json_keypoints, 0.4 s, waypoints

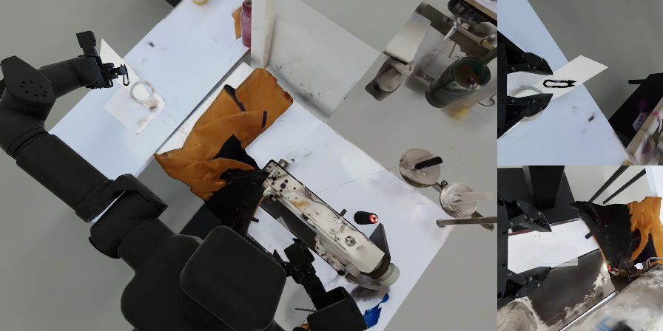R 185 -130 63, 15 46 -87, 94 -33 -1, 72. L 257 796 95, 29 41 -87, 82 -58 0, 41. Camera 169 36 1076, 15 12 -98, 65 -76 0
{"right": {"points": [166.3, -185.8, 167.6, 141.3, -114.9, 63.3, 228.2, -145.7, 62.4]}, "left": {"points": [222.9, 746.8, 198.3, 282.3, 778.5, 94.4, 232.3, 813.7, 94.6]}}

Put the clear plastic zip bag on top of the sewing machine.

{"right": {"points": [168.5, -183.6, 170.2, 144.1, -111.9, 66.2, 231.8, -142.8, 65.9]}, "left": {"points": [222.9, 746.8, 198.5, 282.5, 778.5, 94.6, 232.2, 814.0, 94.8]}}
